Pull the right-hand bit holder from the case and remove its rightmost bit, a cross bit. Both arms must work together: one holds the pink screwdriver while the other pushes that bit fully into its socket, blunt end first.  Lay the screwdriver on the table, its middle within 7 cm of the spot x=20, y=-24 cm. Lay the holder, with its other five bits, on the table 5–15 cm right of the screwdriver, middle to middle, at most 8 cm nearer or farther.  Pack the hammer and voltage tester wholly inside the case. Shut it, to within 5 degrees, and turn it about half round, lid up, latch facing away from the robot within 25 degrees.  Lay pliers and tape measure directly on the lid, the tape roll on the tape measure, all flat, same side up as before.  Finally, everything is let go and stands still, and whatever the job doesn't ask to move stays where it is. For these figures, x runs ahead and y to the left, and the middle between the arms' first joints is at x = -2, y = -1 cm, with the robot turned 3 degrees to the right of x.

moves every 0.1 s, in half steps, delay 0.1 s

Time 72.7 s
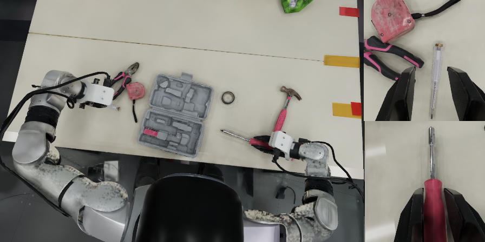C578 R552687274424558527535502594020e569641226 L438678304535593508478516404032e423622260

R505504495 L466512498504506516500
R505504495 L466514500506506513500
R505504495 L468512500506506513500
R505504495 L470510500504504512500
R505504495 L473506497501502510500
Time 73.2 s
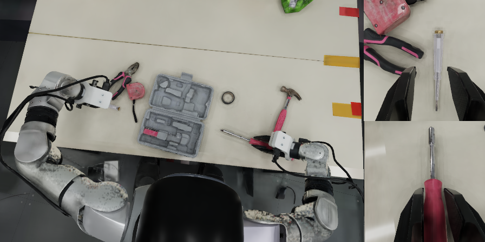C578 R552687274424558528535502594020e569641226 L435680304530595510471519406032e423622260

R505504495 L478502499501498508500
R505504495 L482500498501498506500
R503504496 L482500498499498506500
R504504498 L480500499499498508500
R504502498 L482500498499498506500
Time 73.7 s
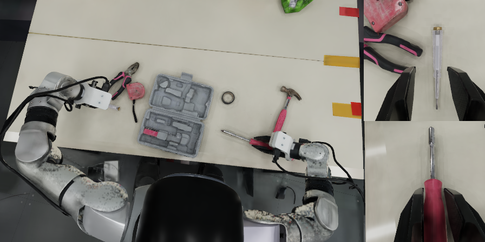C578 R552687273424559527536502593020e569641226 L434681304529595511470520407032e423623260

L482500498501496506500
L482500498501496506500
L482500498501496506500
L481502496499498506500
L481502496499498506500
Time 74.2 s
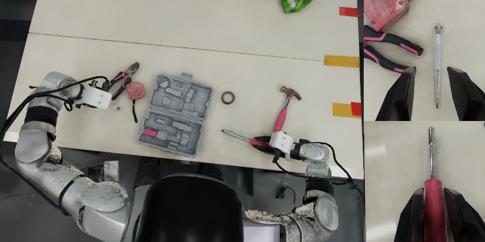C578 R552688273424559528536503593020e569641226 L434680305528595511470520407032e423623260

L481502496499498506500
L481502496499498506500
L481502496499498506500
L481502496499496506500
L481502496499496506500
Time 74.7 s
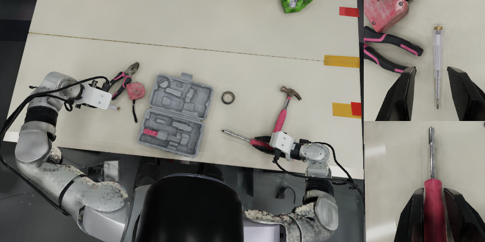C578 R552688273424559528536503593020e569641226 L434680305529595511469520407032e423623260

L481502496499496506500
L481502496499498506500
L481502496499498506500
L481502496499498506500
L483500496499498506500
L483500496499498506500
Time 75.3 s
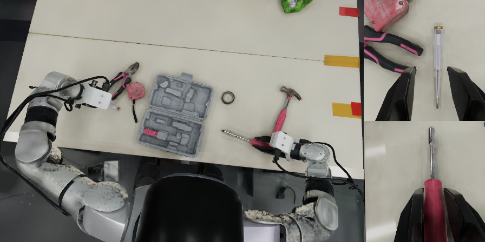C578 R552688273424559528536503593020e569641226 L434681305528595511470520407032e423623260

L485500496
L484500498
L486500498
L488502498
L488502498
L488500498
R500506500 L488500498
R500512500 L488500498
R498514500 L488500498
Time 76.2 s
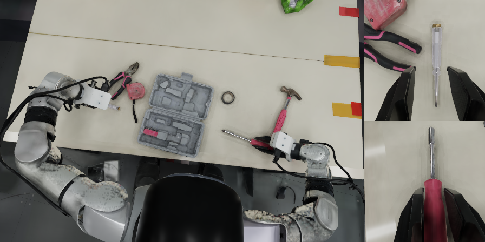C578 R553688273425559529537502593020e569641226 L433681304527596511470519407032e423622260

R496514499 L488502498
R496508499 L488502498
R496506501 L490502499
R498506498 L492500499
R498506498 L492500499
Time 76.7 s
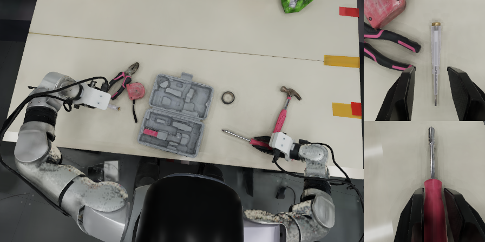C578 R553689274424559529537502593020e568642227 L433681304527596511470519407032e423622260

R496504497 L494500499
R496504499 L492500499
R496504497 L492500499
R498506496 L492500499
R496506497 L494500499
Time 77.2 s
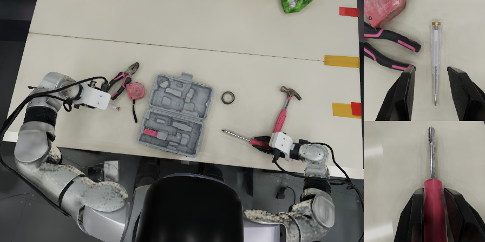C578 R553689274424559529537502593020e568642227 L433681304527596511470519407032e423622260

R496504497 L494500499
R496504497 L492500499
R496504497 L492500499
R498506496 L492500499
R498506496 L494500499
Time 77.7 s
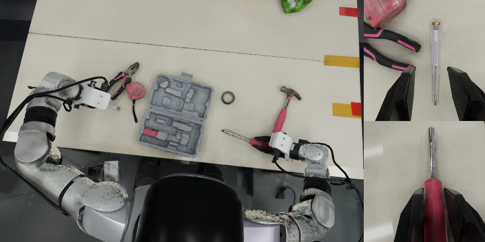C578 R553689274424559529537502593020e568642227 L433681304527596511470519407032e423622260

R498506498 L492500499
R496504499 L492500499
R496504499 L492500499
R496504497 L494500499
R498506496 L494500499
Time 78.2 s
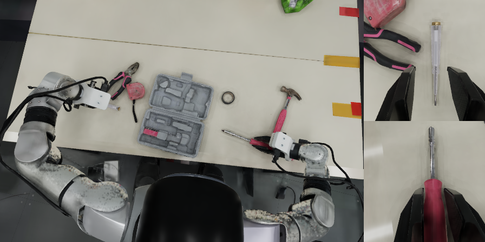C578 R553689274424559529537502593020e568642227 L433681304527596511470519407032e423622260

R498504496 L494500499
R498506496 L494500499
R498506496 L492500499
R498504496 L494500499
R496504497 L494500499
R496504497 L494500499
R496504497 L494506499
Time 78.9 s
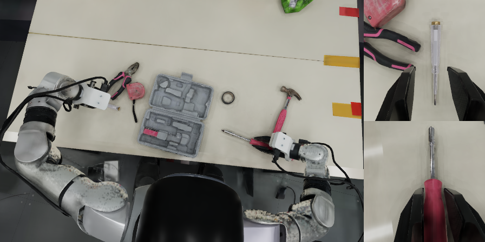C578 R553689274424559529537502593020e568642227 L432681304527596511470519407032e423622260

R498506496 L496512499
R498506496 L498514498
R498504496 L496518499498496502500
R498504496 L496518499
R498504496 L496518499
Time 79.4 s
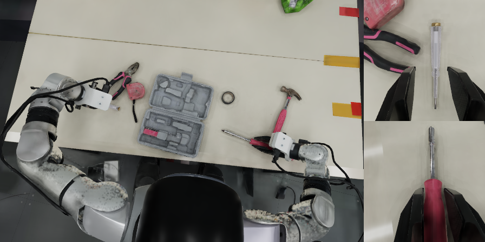C578 R553689274424559529537502593020e568642227 L433683304527596511470519407032e423623260

R498506496 L494518497
R498506496 L496518497
R498504496 L496516497500496502500
R496504499 L496516497
R498504498 L496518499
